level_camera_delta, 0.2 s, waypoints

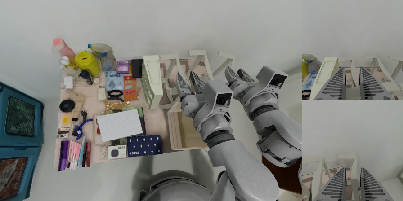R 377 447 293, 17 50 85, 98 0 -20, 42. L 160 410 238, -9 44 89, 99 0 11, 42. Base. Camera 677, 9 94 33, 100 -10 0

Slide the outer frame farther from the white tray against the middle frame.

R500504502500500500500 L499501500500500500501 B500500500
